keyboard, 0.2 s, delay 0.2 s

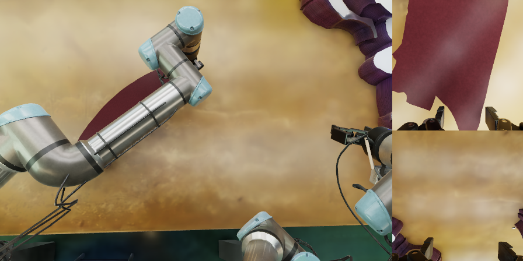R 523 818 229, -1 88 48, -100 -2 0, 87. L 137 1131 536, 9 99 8, -65 0 76, 59. Camera 1236, 15 96 25, 99 -15 0

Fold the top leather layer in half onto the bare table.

L> x39
